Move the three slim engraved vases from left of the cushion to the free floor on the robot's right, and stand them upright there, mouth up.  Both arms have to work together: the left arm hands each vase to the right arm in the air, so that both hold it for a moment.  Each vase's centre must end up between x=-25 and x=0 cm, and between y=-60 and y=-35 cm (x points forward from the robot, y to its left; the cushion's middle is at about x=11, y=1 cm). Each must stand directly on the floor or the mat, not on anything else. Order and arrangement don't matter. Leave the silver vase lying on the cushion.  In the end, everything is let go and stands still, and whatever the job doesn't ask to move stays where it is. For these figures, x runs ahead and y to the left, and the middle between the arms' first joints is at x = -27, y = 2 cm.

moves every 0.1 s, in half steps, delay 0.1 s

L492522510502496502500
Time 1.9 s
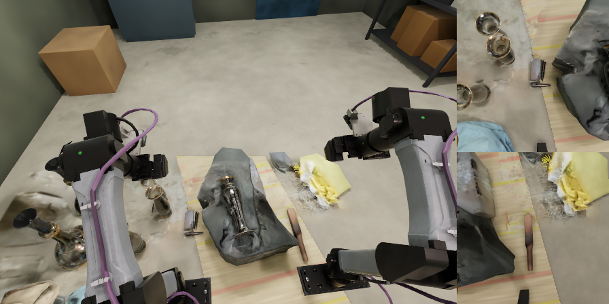C551 R587627347497590544600500507093 L439623335497587550599498510093

L484544521507490503500
L469580539513482506500
L458588555524474510500
L446592570534468516500
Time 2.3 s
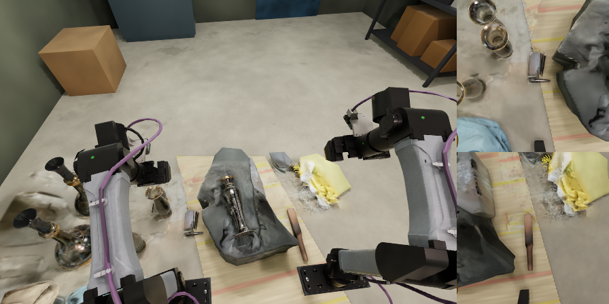C551 R587627347497590544600500507093 L438633336498589545599496512093

L439586583540464519500
L434582590545462520500
L432578593547462521500
L433578595549462521500
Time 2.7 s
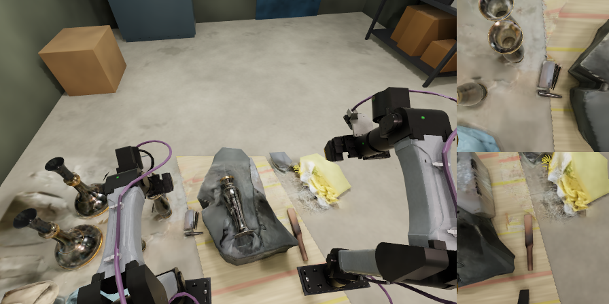C551 R587627347497590544600500507093 L431660342486586549596500528093

L435586596547462521500
L436590592545460520500
L438586591547460521500
L439580587549460523500
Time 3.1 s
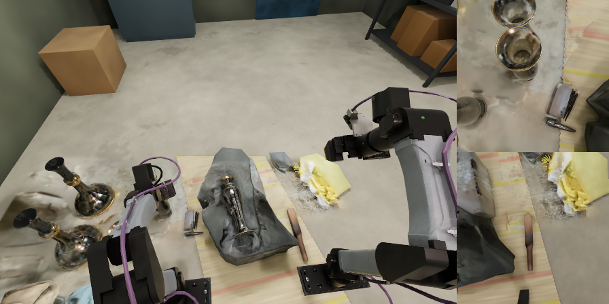C551 R587627347497590544600500507093 L425683349473580553591503542093

L441580585551460523500
L445568576551462523500
L451556571551464521500
L459526561546472518500
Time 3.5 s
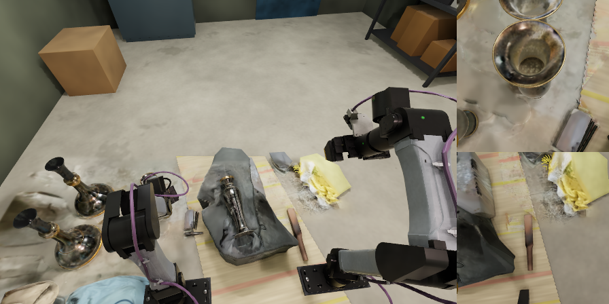C551 R587627347497590544600500507093 L420707356460574554583504556093

L465504552540480515500
L472478542533486512500
L478468535527488511500
L483468528520490508500
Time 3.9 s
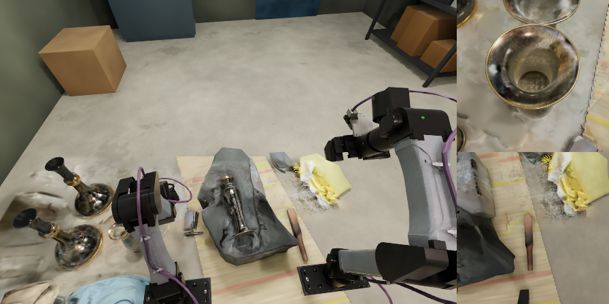C551 R587627347497590544600500507093 L417714359453567558579502561093

L486476521516492507500
L489482516511494506500
L491484514509494504500
L492486512507494505500
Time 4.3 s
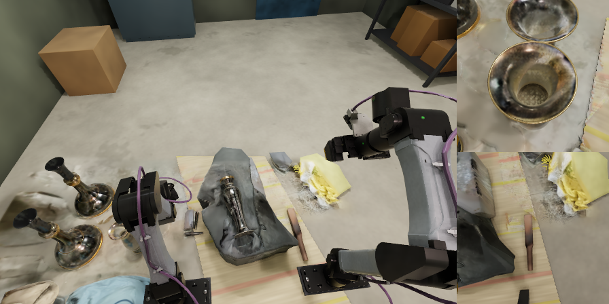C551 R587627347497590544600500507093 L416711361450562561578500563093

L494490511507496503500
L496494509
L496498503
hold
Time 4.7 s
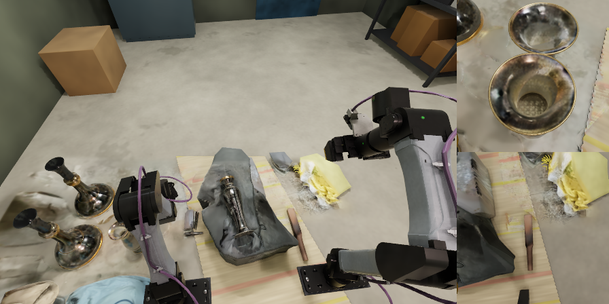C551 R587627347497590544600500507093 L415710363448559562576499565093

hold
R496504501499502504500 L500526500502500502500
R490508502497502507500 L498554500505500505500
R482514501494506513500 L490592510510500510500
R476520503492508520500 L480608522517502515500
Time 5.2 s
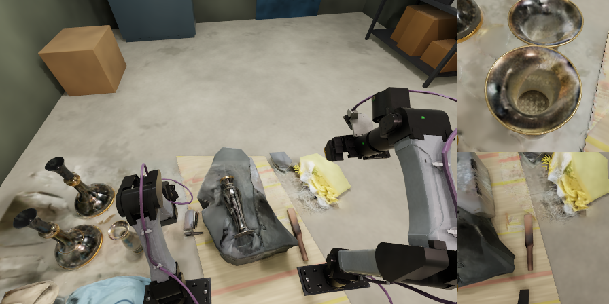C551 R587627347497590544600500506093 L415717362447559561576500565093

R468528502487512529500 L466580547524502518500
R460532504484514534500 L455544562529502521500
R455532501483514536500 L453500564528502519500
R453530499483516536500 L455490552521502516500
